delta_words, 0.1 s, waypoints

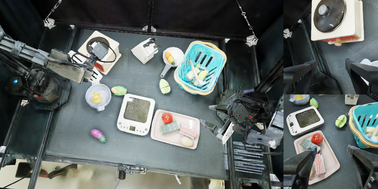R 267 685 182, -67 50 55, 64 1 76, 61. L -233 696 401, -18 76 63, 71 54 -45, 49. Camera 877, 2 93 36, 100 -2 0

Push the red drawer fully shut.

done
